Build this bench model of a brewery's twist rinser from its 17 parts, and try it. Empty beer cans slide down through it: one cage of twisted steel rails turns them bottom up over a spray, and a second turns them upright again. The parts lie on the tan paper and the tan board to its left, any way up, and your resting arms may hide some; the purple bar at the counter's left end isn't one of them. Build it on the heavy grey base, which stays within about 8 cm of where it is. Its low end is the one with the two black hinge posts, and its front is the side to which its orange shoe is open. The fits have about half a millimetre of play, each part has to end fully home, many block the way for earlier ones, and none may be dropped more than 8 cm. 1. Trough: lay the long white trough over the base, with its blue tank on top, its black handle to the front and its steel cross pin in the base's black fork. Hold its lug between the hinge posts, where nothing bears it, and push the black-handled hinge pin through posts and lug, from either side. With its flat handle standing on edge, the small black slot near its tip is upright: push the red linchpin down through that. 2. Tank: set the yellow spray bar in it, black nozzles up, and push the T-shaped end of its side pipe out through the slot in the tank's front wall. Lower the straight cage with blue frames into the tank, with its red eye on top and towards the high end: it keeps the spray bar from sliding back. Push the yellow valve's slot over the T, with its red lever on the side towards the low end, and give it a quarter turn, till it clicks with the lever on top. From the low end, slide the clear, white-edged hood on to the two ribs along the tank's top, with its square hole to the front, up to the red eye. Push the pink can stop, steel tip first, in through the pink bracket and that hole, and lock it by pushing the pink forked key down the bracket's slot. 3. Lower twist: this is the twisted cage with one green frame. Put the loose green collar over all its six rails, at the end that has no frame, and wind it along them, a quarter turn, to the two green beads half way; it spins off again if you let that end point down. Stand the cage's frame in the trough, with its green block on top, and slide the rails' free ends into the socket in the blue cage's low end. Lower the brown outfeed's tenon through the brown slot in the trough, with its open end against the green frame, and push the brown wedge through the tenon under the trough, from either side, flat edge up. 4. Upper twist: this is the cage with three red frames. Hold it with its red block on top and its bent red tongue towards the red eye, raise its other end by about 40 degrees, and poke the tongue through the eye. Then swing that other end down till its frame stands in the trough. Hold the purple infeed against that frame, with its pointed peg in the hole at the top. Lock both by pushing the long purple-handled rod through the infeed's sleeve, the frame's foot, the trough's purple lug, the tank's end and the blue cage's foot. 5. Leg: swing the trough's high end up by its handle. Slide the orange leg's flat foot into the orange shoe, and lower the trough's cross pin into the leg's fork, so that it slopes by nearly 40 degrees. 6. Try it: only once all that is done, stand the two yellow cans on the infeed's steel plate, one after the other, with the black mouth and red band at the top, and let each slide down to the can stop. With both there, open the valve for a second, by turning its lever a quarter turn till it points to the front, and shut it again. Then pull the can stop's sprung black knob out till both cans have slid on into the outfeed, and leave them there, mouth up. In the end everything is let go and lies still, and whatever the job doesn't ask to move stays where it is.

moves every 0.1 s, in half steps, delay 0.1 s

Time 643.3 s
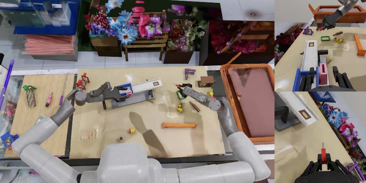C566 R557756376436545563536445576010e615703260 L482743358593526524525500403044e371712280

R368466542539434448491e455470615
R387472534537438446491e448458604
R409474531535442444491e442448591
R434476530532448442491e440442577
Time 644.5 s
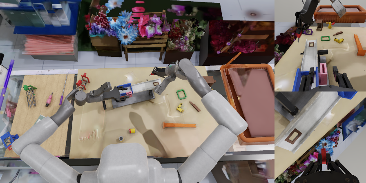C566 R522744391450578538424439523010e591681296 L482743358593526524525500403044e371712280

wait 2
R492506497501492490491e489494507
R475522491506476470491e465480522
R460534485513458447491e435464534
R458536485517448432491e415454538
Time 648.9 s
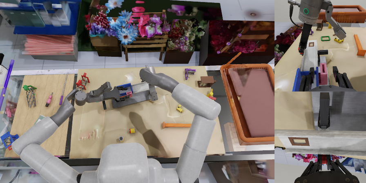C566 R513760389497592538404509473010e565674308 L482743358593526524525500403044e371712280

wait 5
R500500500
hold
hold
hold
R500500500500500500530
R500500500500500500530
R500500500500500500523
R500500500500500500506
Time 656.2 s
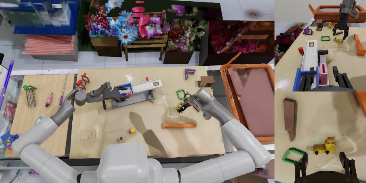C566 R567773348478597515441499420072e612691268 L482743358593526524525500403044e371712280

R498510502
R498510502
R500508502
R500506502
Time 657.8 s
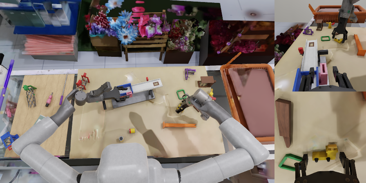C566 R565779349478597514441499419072e611692271 L482743358593526524525500403044e371712280

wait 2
Le500500500
L501498496e500506498
L503496494e501512496
L503494492498502498500e499518494
L501494492e499524492
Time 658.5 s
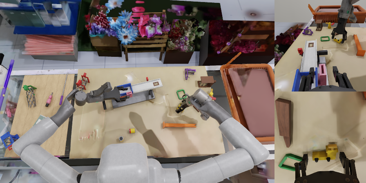C566 R565779349479597514441499419072e611692271 L483743358594526524525500403044e371714279

L499492492501500496500e498528488
L498490488499500494500e498532486
L491492489e496534481
L487490492499498496500e497536477
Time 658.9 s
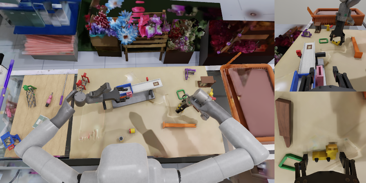C566 R565779349479597514441499419072e611692271 L483741356594524523524499403044e371719277

L480490495e497538473
L472492496500494498500e496538469
L464492499500490498500e495538463
L456496498498490500500e495536461
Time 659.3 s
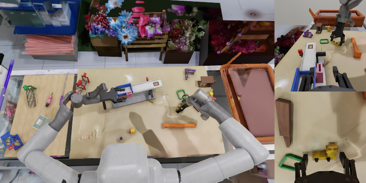C566 R565779349479597514441499419072e611692271 L478739355594523526527499404044e370727271

L448500499498490502500e495534459
L441502503498486502500e496530455
L435506502498484504500e496528453
L429510501497484506500e496524451
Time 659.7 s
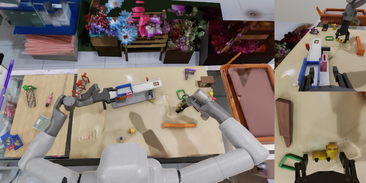C566 R565779349479597514441499419072e611692271 L467739356591525534535498406044e369733263

L425510501497484508500e496518451
L424512498497482510500e496514451
L422512496495482509500e496512451
L422514494495482509500e496508453
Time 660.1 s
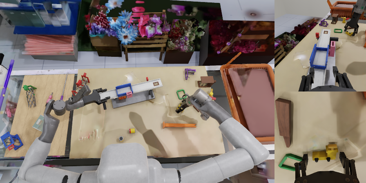C566 R565779349479597514441499419072e611692271 L452741356584531544546499411044e369737254

L422514494497482510500e496504455
L427514491495484511500e495500457
L431512489495484511500e497498463
L437508490497486512500e498498466
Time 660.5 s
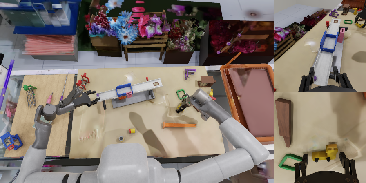C566 R565779349479597514441499419072e611692271 L436743355576539553557500418044e368738245

L445510489497488510500e498496469
L453508490497488508500e497496473
L463508489495492507500e499496480
L473504493497494506500e498496488
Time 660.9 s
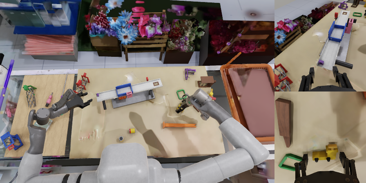C566 R565779349479597514441499419072e611692271 L426745353568545558564502423044e368738239

L484500496e499496492
L492502497e499498496
hold
hold
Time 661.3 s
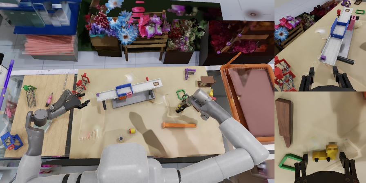C566 R565779349479597514441499419072e611692271 L423745352566546559566503424044e368737238

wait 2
L494500503500498500500e500502500
L476500511502488500500e505510493
L449498520506476501500e514522484
L419498520508466503500e522534473
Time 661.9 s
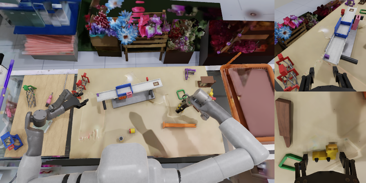C566 R565779349479597514441499419072e611692271 L419745354562546564570504429044e369739236

L383500517508454503500e529540463
L348504505507442505500e536542452
L313514482505432507500e544542441
L283520446501426510500e549538432
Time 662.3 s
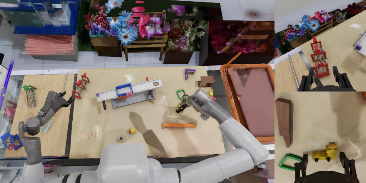C566 R565779349479597514441499419072e611692271 L391745356532544584591511459044e375747228

L258526403496418514500e554532424
L248524355494412517500e561524417
L254520307487412521500e563514415
L276508266483412522500e565502418
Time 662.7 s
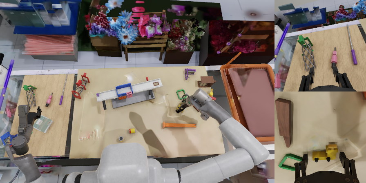C566 R565779349479597514441499419072e611692271 L340750333473547584596523518044e386753212

L309492242483416524500e565494420
L350476235481424526500e562488427
L391464248479432526500e554484438
L427456283481444522500e545482449
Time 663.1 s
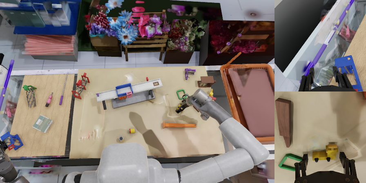C566 R565779349479597514441499419072e611692271 L303747281424546546565544562044e398752197

L458460335486460516500e533484464
L480472401491476509500e521490478
L495490461496490503500e507496493
L499498494
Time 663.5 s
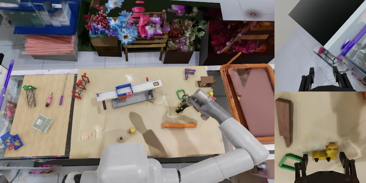C566 R565779349479597514441499419072e611692271 L295741252411541522543555572044e405749191

L500502500
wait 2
L528556536512514483500e520514503
L598654619545542451500e565546512
L669690681572558428500e599566527
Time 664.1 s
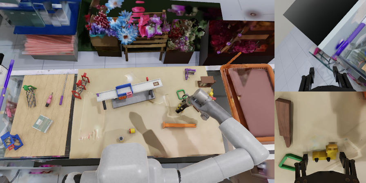C566 R565779349479597514441499419072e611692271 L300749259418546533554545571044e408751191

L656628651564544444500e585554529
L574546568529518476500e542524515
L516512514507502495500
hold
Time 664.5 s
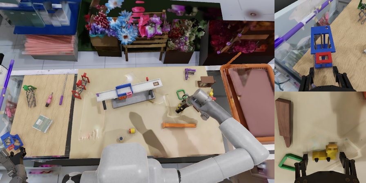C566 R565779349479597514441499419072e611692271 L323770282446551567578501562044e421760195

hold
hold
hold
R500500500500502500460
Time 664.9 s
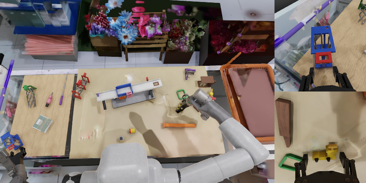C566 R565779349479597514441499419072e611692271 L323770283446550567578501563044e421760195

R500500500500502500460
R500500498500500500460
R500500498500500500460
R500500498500500500460
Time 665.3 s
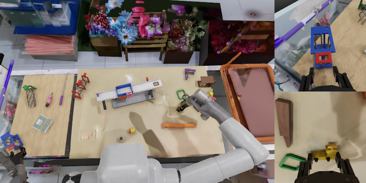C566 R566779349479597515440499420051e611692271 L323770283446550567578501563044e422760195

R500500498500500500460
R500456498
R500412498
R499430508
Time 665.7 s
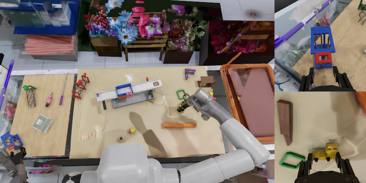C566 R566774348479597513440498420051e612691270 L323770283446550567578501563044e422760195

R499474508
hold
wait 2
R498498504e498498504
R486492514502500500490e495492511
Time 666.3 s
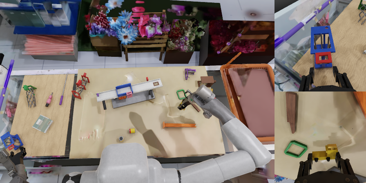C566 R566768349479597515440499420051e612689269 L323770283446550567578501563044e422760195

R472482531506502501490e489486523
R460476543510502501490e482480530
R449470552512502500490e477474537
R438464557514504500490e470470545
